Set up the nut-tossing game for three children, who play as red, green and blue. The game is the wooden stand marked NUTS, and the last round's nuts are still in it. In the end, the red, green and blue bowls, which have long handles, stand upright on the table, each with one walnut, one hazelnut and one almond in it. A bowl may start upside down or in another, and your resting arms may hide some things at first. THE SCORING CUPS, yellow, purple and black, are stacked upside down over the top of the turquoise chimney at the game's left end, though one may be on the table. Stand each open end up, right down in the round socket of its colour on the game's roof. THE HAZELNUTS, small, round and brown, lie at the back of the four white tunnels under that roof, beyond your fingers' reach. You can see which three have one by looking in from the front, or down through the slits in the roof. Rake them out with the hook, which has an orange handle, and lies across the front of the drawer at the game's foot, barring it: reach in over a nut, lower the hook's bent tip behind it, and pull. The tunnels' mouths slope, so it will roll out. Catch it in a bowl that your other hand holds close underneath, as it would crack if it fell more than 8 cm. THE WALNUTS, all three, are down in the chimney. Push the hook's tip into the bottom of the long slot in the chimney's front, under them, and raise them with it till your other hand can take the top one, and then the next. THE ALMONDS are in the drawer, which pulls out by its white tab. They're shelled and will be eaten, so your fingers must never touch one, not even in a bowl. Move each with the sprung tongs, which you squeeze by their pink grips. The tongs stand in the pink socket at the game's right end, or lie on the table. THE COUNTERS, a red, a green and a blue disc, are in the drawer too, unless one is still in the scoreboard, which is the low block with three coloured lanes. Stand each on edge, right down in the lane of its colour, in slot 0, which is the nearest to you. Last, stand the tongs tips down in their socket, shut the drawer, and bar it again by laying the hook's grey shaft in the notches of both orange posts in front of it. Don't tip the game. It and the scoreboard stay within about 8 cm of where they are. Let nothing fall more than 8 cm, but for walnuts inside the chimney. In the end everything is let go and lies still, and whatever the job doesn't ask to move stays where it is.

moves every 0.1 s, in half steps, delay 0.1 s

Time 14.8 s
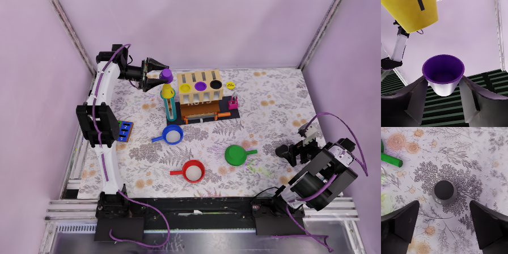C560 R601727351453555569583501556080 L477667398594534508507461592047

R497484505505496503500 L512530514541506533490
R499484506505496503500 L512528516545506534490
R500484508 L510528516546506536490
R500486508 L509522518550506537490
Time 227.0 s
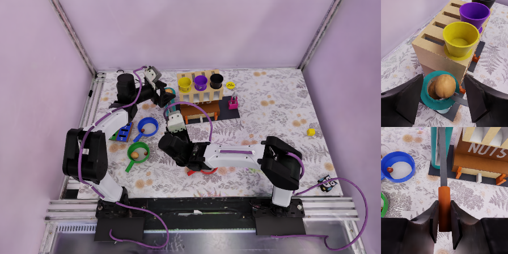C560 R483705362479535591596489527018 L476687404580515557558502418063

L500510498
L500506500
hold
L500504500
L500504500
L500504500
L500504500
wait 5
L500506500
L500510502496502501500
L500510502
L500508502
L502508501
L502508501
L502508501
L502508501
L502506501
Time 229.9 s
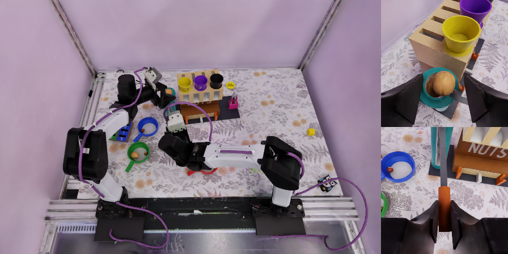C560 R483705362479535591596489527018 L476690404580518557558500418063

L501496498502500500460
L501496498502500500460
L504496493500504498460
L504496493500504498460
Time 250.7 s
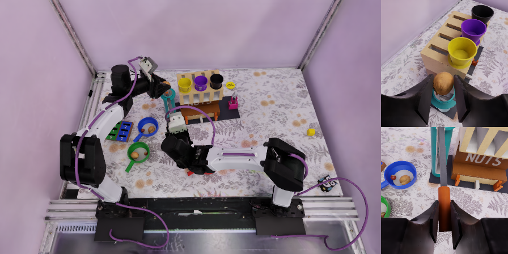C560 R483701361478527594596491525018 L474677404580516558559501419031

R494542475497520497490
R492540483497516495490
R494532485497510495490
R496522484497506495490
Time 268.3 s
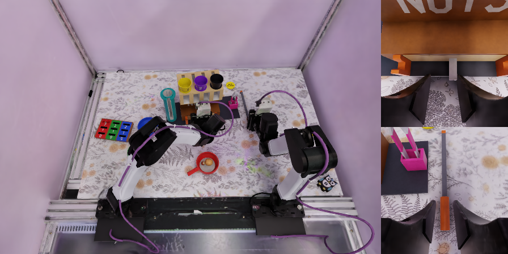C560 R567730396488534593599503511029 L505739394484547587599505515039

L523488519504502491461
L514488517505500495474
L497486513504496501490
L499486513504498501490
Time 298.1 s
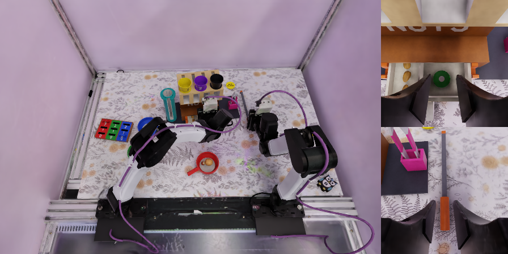C560 R567729396488534593599503511029 L514731396488544589599499514039

L492542500
L494544499
L494540499
L494526499
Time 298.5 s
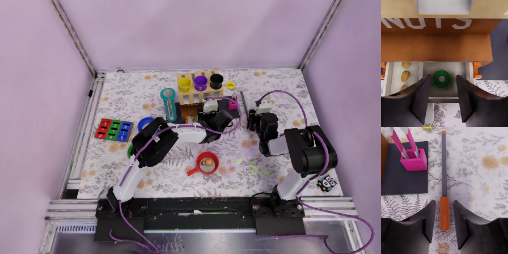C560 R567729396488534593599503511029 L514733396487543589599500515039

L495520495
L494520493
L494520493494502501500
L496520493494502501500
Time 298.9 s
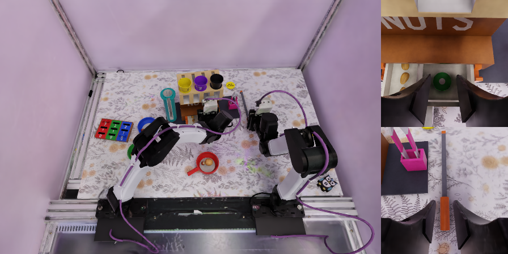C560 R567729396488534593599503511029 L514733397486542590599500515039

L496520491494502501500
L496518491493504504500
L496518491493504504500
L496518491493502504500
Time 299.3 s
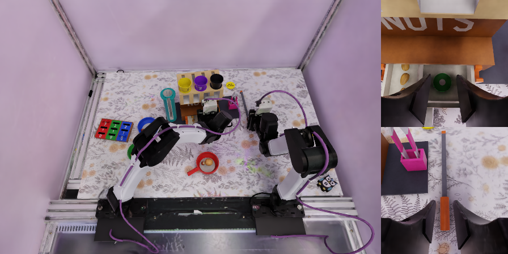C560 R567729396488534593599503511029 L513733397486541590599499515039

L496518491493502504500
L494518491493502504500
L494516491493502504500
L496516491493502504500
L496516491495502503500
L496516493495502503500
L496516493495502503500
L494516491493502504500
L495522489493502504500
L495528487491502506500
L495532487491502506500
L495532487491502506500
L497530486491502506500
L497530486493502506500
L497530486493502506500
L497530486493502506500
L495530487491502506500
L495532487491502506500
L495532487491502506500
L495530487491502506500
L495530487491502506500
L497530486491502506500
L497530486491502506500
L497530486493502506500
L494506483493500506500
L490482478495498505500
L489468462495496503500
L489454447496496501500
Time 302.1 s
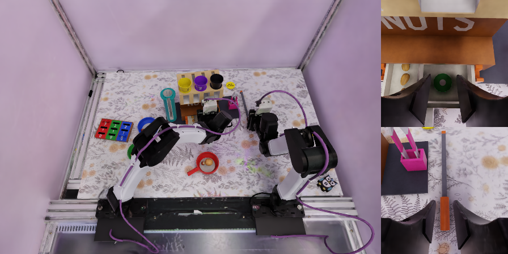C560 R567729396488534593599503511029 L513734396486542590599500516039

L490452426498498499500
L483452414500498498500
L485460423
L485472438505496497500
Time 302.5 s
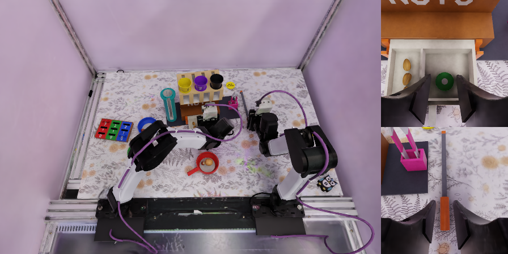C560 R567729396488534593599503511029 L514733386489546588599498514039

L492502459505498503500
L490528469502502508500
L487540479498504515500
L480550484492504518500
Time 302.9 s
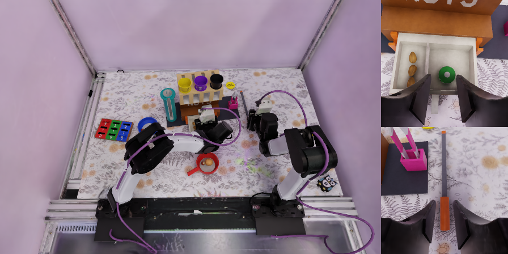C560 R567729396488534593599503511029 L513731383488542590598491517039

L480550484488504519500
L483548481488506519500
L485548479486504518461
L485548479486504518461
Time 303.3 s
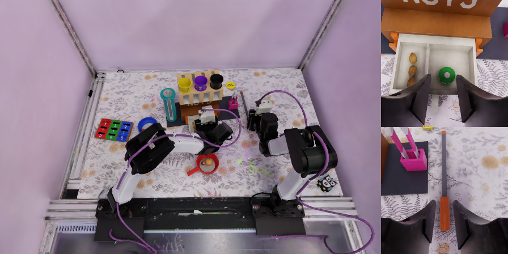C560 R567729396488534593599503511029 L512731383487540591598494517027

L491546480487506514474
L509540477487510505500
L507540478487508505500
L505540478487508505500
L506540466487508505500
L505540453487506505500
L506540449487506505500
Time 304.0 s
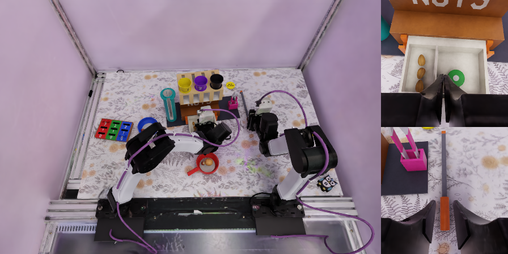C560 R567729396488534593599503511029 L509732384483540590598496520000

L506542441485508508500
L509542436484510512500
L510542430483514514500
L511542427481516517500
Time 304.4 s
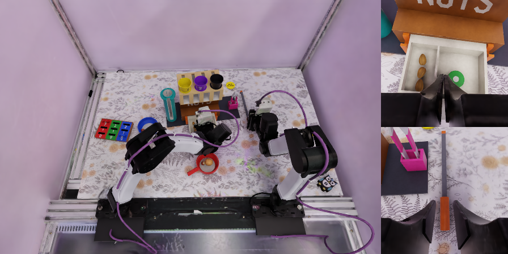C560 R567729396488534593599503511029 L509732383481538591597491524000

L512544425480518517500
L516546422478520518500
L518546422476522518500
L518546422476522518500
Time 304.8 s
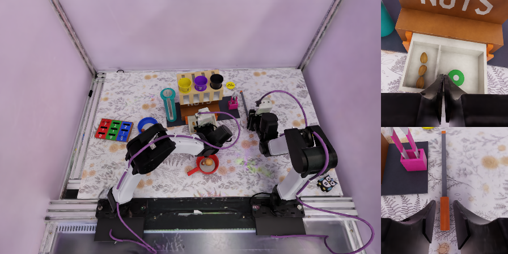C560 R567729396488534593599503511029 L509731382480536591596490525000

L517548426474524519500
L517548426473524517500
L517550428471524517500
L517550428471524517500
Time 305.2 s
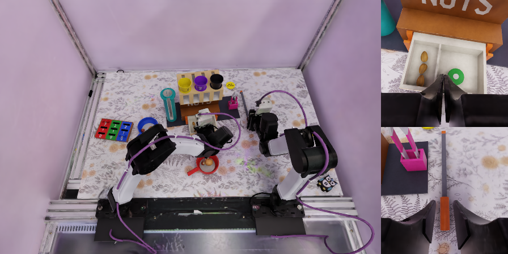C560 R567729396488534593599503511029 L509731382480535591596490525000

L518550430472524519500
L518550430472524519500
L518550430472524519500
L518550430472524519500
L518550430472524519500
L518550430472524519500
L518550430472524519500
L518550430472524519500
L500500500500500500500
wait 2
L505502495
L507496486489506505540
L505490480479510507540
L512492483466516511537
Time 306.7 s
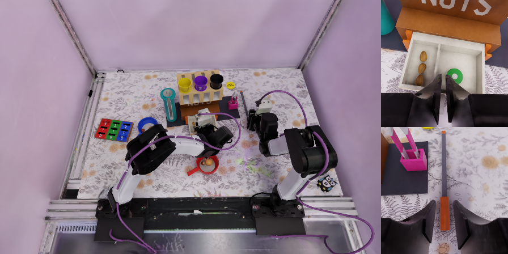C560 R567729396488534593599503511029 L512730382483537591596485524036

L502500481453518518507
L502502485445522518500
L507502486442522516500
L510498489454518513500
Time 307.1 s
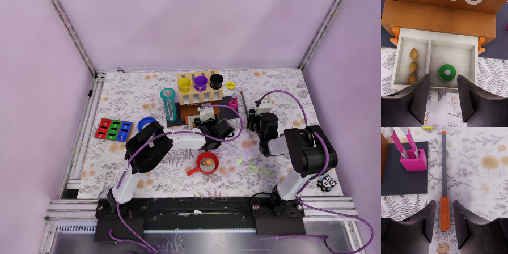C560 R567729396488534593599503511029 L513731383486552584598492520042

L513492493466516511500
L514488499477512506500
L517482502482510502500
L520480507485508499500
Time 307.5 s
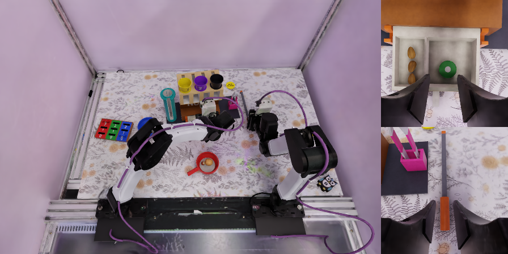C560 R567729396488534593599503511029 L513732383488565575599500516042

L520478507489506497500
L520476505495506495500
L519472503499506496500
L519470502503506495500
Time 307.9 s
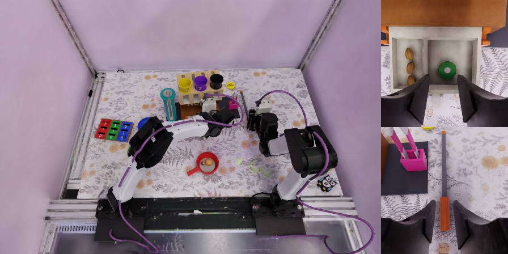C560 R567729396488534593599503511029 L513733384488570571599502515042

L519470503503506497500
L519470502503506497500
L517470504503506497500
L514472507503504497500
L512472507505502497500
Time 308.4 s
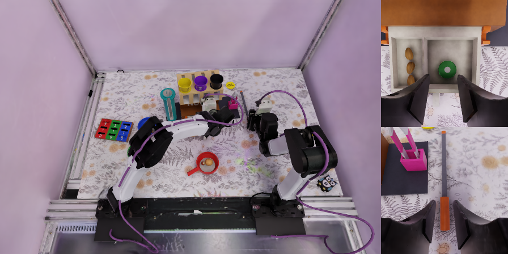C560 R567729396488534593599503511029 L513733383488571569599503514042

L510476508505500497500
L511480510507500494500
L511480510507500494500
L511482510509498494500
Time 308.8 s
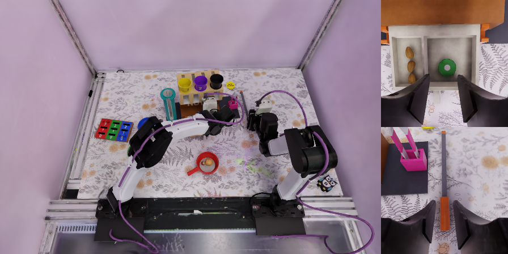C560 R567729396488534593599503511029 L514732383489572568599504512042

L511482510509498494500
L511482510509498494500
L511484510507498494500
L508484508507498494500
L504486509505498495500
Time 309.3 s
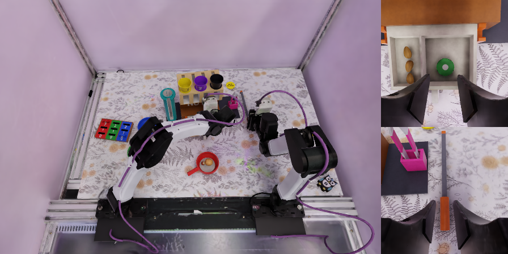C560 R567729396488534593599503511029 L515732383490572569599503512042

L502486510505498497500
L498488511505496497500
L498488509
L498488507
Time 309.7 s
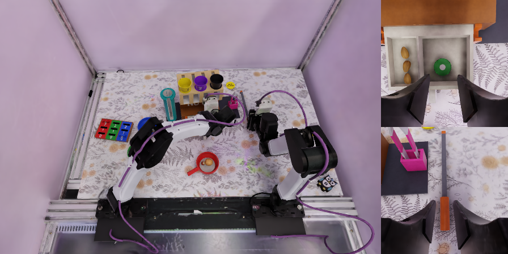C560 R567729396488534593599503511029 L516732383491571570599502511042

L497490505
L497490505
L497492503
L497496503
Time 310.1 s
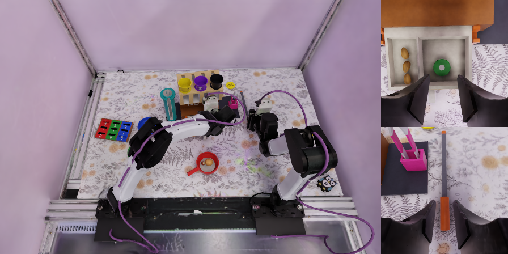C560 R567729396488534593599503511029 L516731383491570570599501512042

hold
hold
hold
hold
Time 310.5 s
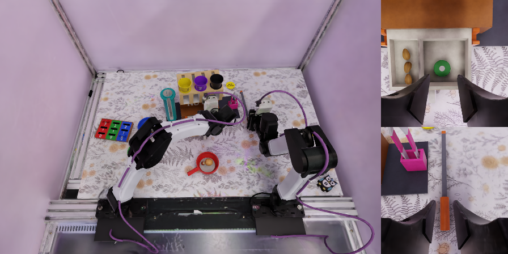C560 R567729396488534593599503511029 L516730384491570571599500513042

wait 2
L500504498
L500504498
hold
L496512507
L493518514
L494522516500498502500
L489528515
L485536516
L483542516498498507500
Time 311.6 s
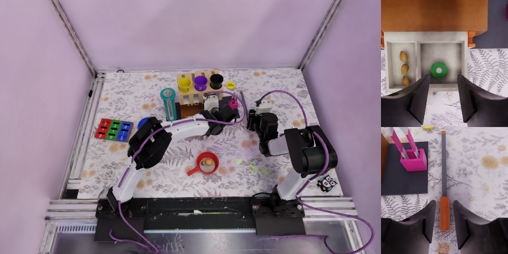C560 R567729396488534593599503511029 L517729385492568572599497513042

L482548513498498507500
L482556509496500509500
L481560505495500512500
L478562501493500512500
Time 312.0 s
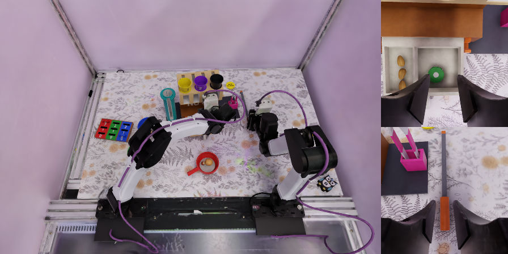C560 R567729396488534593599503511029 L518729387494567574599494514042

L473562498491500515500
L472560496491500515500
L472558496491500515500
L472558496491500515500
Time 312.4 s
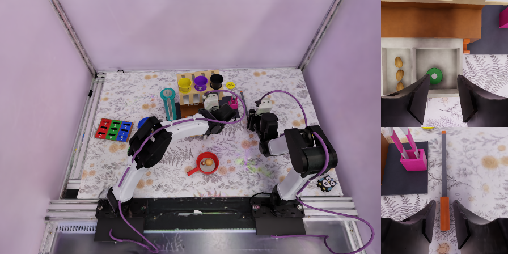C560 R567729396488534593599503511029 L518730387494567574599494513042

L474552496491500513500
L483534496494500510500
L496510499
L501498498
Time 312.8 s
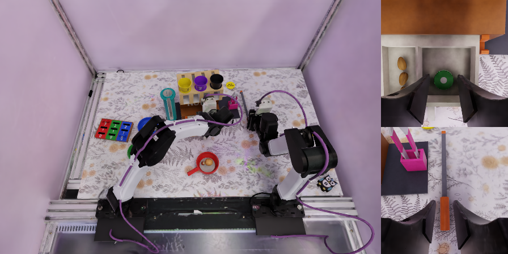C560 R567729396488534593599503511029 L514736387489569572599501514042

L501498498
L501498498
L501498498
L501498498
L501498498
L501498498
L501498498
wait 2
L501498498500500500460
L501498498500500500460
L501498498500500500470
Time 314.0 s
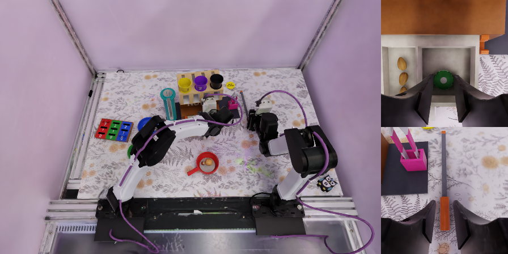C560 R567729396488534593599503511029 L514736387489569572599501514030

L501498498500500500472
L501498498500500500472
L500498500500500500472
L501490506504500499490
L501480512510500500490
L502478518516500500490
L504476526525498500490
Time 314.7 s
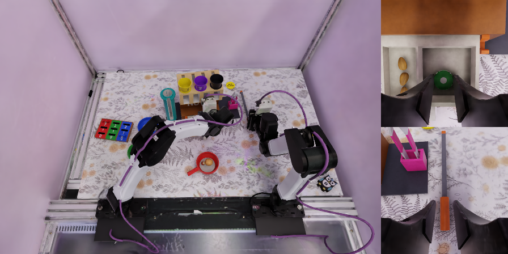C560 R567729396488534593599503511029 L514736387489568572599502514029

L505476530530498497490
L505478528532498496490
L507480527534498496490
L507476527533498494490
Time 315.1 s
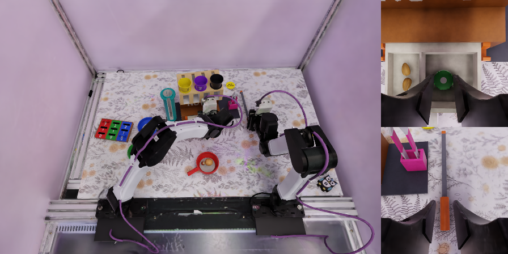C560 R567729396488534593599503511029 L513736390486561578599504514029

L505482521527500493490
L505490513518500491490
L506496507513502493490
L505496503508502492490
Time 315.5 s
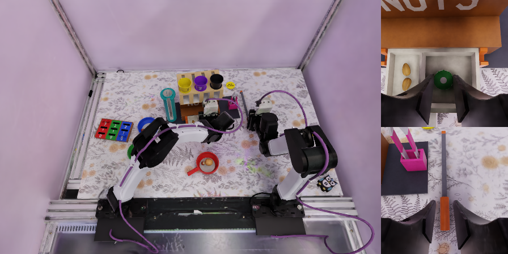C560 R567729396488534593599503511029 L513735391485551585599505514029

L504498501506502492490
L504498499504502493514
L504498499502502493510
L503498497501502494509
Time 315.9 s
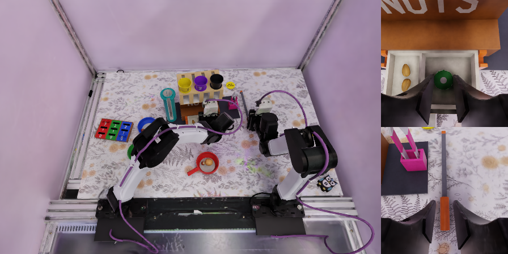C560 R567729396488534593599503511029 L514735392486549586599503515038

hold
hold
hold
L500504498
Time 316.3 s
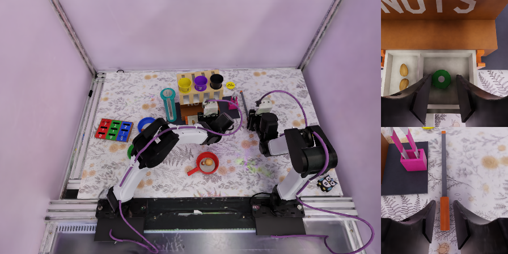C560 R567729396488534593599503511029 L514735392487549586599501514038

L500508498
L498508500
L498508500
L498508499
